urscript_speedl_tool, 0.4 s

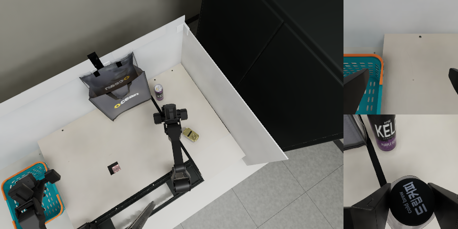R -14 1147 368, -9 77 63, 99 -1 16, 37. L -633 1024 11, -40 66 63, 85 0 53, 86. Camera 1298, 0 96 29, 100 0 0

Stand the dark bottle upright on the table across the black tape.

speedl(in_tool([0.013, -0.007, -0.021, 0.01, 0.00, -0.02]), a=5) # right
rq_move(159) # right
speedl(in_tool([0.000, 0.000, 0.000, 0.00, 0.00, 0.00]), a=5) # left
rq_move(0) # left
